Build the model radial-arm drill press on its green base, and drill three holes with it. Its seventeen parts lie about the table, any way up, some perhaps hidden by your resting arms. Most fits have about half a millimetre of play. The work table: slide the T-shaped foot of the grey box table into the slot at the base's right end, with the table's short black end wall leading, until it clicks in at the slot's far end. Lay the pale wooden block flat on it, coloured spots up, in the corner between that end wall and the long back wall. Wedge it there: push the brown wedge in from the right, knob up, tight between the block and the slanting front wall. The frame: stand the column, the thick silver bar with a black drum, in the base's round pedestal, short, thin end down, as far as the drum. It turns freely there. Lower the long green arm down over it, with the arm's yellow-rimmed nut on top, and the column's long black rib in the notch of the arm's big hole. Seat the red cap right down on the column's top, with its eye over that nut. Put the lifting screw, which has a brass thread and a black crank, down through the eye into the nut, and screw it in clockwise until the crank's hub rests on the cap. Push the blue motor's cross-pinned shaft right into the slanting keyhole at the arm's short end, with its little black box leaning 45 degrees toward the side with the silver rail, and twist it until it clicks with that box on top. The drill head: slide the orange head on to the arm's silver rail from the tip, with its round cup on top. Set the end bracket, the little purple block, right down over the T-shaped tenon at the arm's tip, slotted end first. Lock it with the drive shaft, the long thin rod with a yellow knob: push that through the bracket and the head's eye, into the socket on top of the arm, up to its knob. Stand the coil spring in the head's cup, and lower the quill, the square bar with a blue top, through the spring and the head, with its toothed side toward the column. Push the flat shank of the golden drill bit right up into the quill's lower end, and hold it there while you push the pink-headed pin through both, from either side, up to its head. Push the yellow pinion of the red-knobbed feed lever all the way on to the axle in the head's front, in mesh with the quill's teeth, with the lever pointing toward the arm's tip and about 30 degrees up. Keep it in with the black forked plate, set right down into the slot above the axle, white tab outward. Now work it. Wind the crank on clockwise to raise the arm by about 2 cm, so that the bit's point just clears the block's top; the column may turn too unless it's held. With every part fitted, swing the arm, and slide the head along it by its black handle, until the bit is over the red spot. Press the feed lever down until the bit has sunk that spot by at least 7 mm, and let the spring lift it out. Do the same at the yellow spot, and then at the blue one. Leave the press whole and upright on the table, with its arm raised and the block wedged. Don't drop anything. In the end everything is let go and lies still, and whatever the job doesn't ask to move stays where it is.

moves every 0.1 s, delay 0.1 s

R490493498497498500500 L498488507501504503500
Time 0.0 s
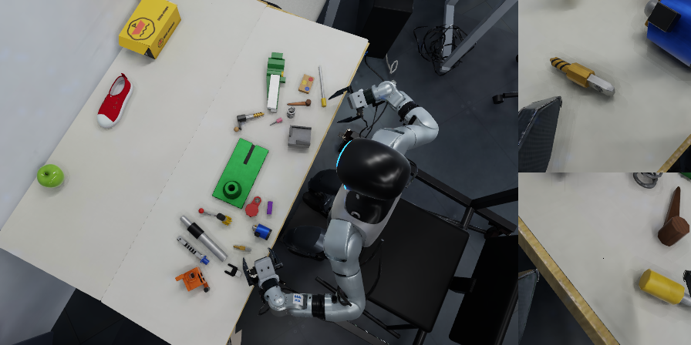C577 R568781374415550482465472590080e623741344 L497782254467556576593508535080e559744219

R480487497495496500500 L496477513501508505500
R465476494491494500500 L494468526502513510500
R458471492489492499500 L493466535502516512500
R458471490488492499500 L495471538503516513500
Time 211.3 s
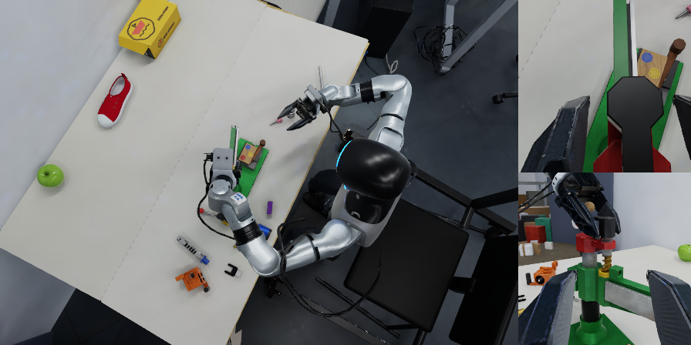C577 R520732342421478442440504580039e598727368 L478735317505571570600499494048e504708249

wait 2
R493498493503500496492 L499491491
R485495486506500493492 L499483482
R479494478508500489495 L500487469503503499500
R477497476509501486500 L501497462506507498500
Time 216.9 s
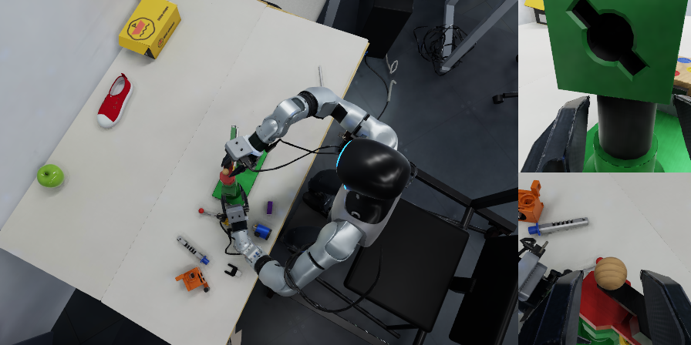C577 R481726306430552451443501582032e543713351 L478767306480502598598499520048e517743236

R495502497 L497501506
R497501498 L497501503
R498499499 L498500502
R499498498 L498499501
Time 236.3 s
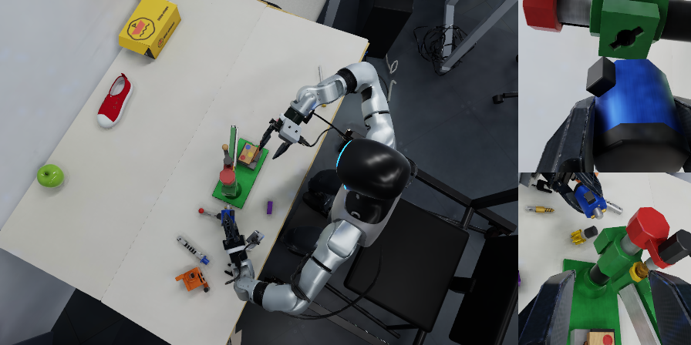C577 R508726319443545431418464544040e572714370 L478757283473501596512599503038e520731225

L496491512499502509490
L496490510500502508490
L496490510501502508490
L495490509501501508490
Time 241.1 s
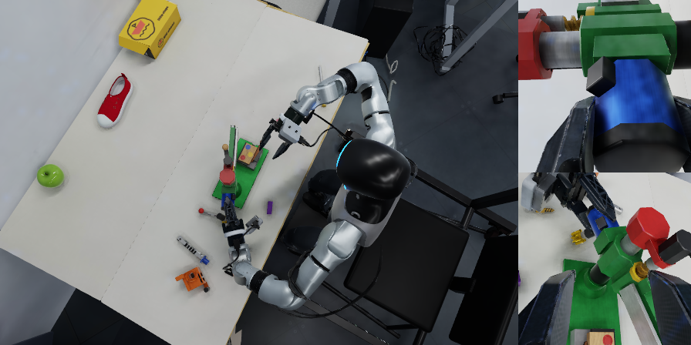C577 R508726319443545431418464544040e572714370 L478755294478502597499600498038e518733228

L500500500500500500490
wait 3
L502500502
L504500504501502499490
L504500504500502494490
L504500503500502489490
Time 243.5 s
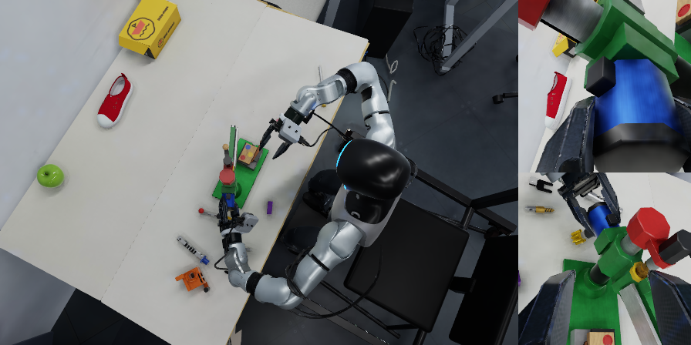C577 R508726319443545431418464544040e572714370 L477756294484520597565576495038e516729229

L501499503500501484490
L501499504500501484490
L501499503501501489490
L500500500500500500490
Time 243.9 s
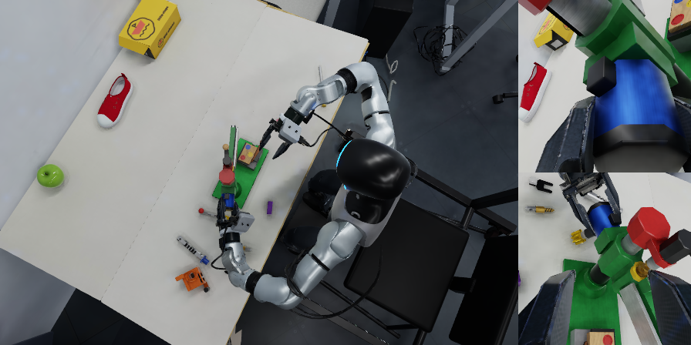C577 R508726319443545431418464544040e572714370 L476756294488524596577564494038e516728229

L500500500500500500490
hold
hold
hold
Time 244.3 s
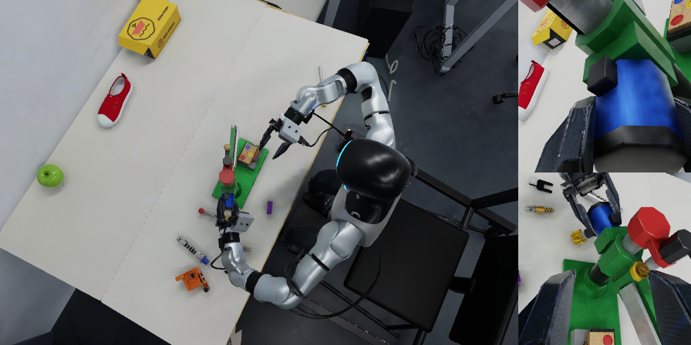C577 R508726319443545431418464544040e572714370 L476756294488524596576564494038e515728229

hold
L500501499499500499525
L500502498499500500525
L500502498499500500522
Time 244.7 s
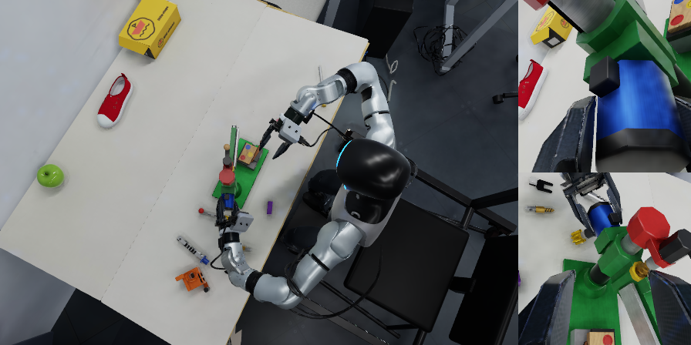C577 R508726319443545431418464544040e572714370 L476756295488524596577564494060e515728229

L501503498498500500505
L501503498
L501503498
L500502497
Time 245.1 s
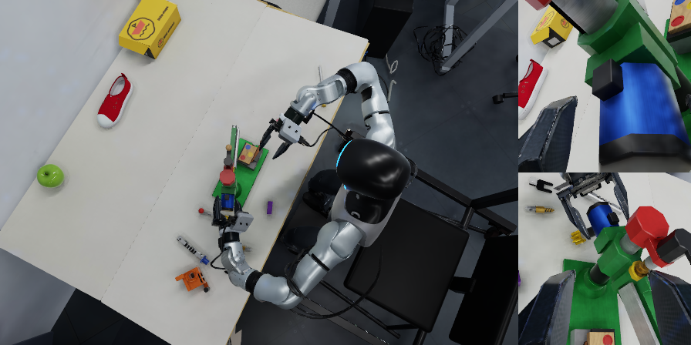C577 R508726319443545431418464544040e572714370 L476756295488524596577563494062e515728229

L500502498
L501502498
L501502499
hold
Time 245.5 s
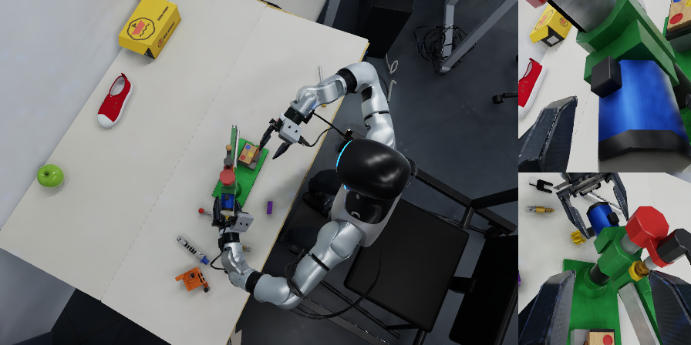C577 R508726319443545431418464544040e572714370 L476757294488525596577564493062e516727229

hold
hold
R505505510498502503500 L501496487
R510511520496504507500 L503493474500501501500
R515514528495505511500 L502491470497502505500
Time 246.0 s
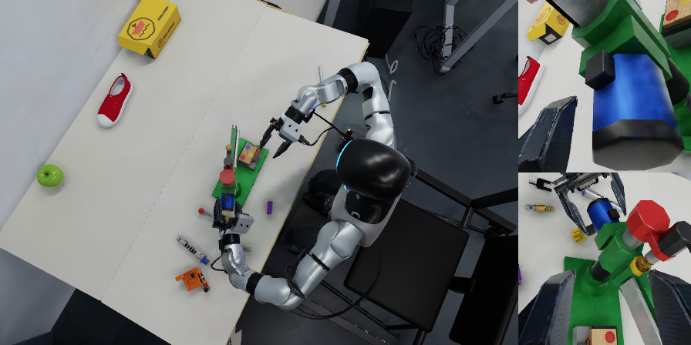C577 R509730323441544432420465548040e577715370 L477757290488527596577563492062e516726228

R516510526496504515500 L499491473493503509500
R515507525496504516500 L498492476491504511500
R515506524496503516500 L498496479489504511500
R515506526496504516500 L497499481489504511500
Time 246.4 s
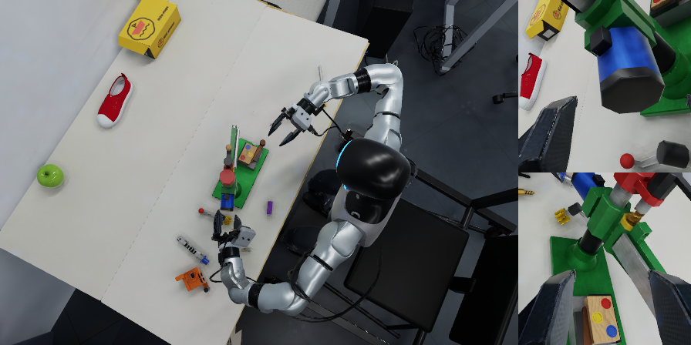C577 R515737334431531435429459557040e591717370 L477754282489534593569570483062e518722226

R514507528497505516500 L497500483489504511500
R515508528496505516500 L496501483489504511500
R516510530496505515500 L496501483488504512500
R517512530496505513500 L495501483489504511500
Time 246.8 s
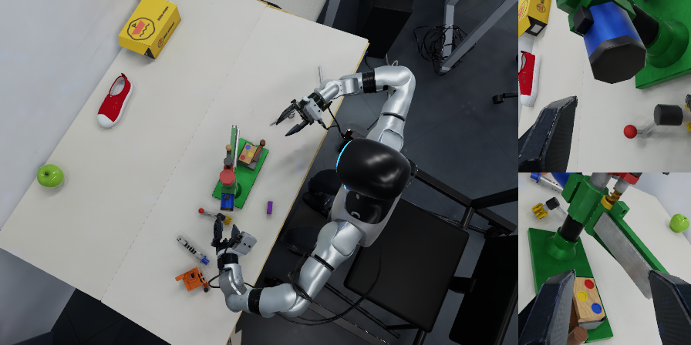C577 R520742345422516440441452565040e598720368 L477755276488545589559575470062e518720225

R517513531496505513500e509527496 L495501483489504511500
R517515531495505513500e508534495 L495501483489504512500
R516514532496506513500 L496502483489504511500
R517513533498506512500 L496502483489504512500
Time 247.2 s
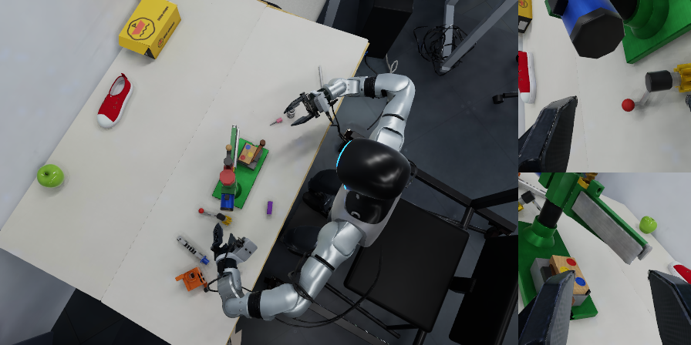C577 R526748355416499446454449572040e600730366 L476756271487555583547577457062e519719225

R519516534497506511500 L496503482489503511500
R518515534496507511500 L496503482489503511500
R512510523498505507500 L495504480487504513500
R507504512499503503500 L494506477485505515500
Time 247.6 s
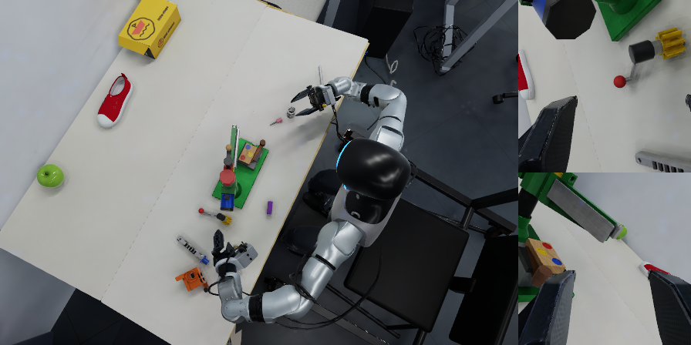C577 R531754365413486452466447578040e599739364 L475758265483563576535576445062e520716225

R504501503 L494507474483505516500
R502500500 L493508474482505516500
L493507475482506517500
L492508476483506517500
